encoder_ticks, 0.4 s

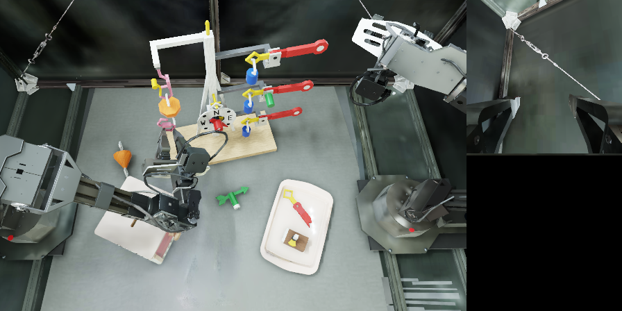R joints -43 -25 24 125 -81 82, 308 -384 330, 72 -41 -55, 49 87 0, 62. L joints -6 30 16 77 103 -107, 168 111 153, 98 21 1, -19 84 51, 17. Camera -196 -27 821, 42 -2 -91, -2 -100 1
1564,1758,2321,3475,1131,2985,62,1981,2389,2231,2920,3216,827,17

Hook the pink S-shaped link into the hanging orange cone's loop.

1564,1758,2321,3475,1131,2985,62,1985,2406,2201,2916,3227,807,3
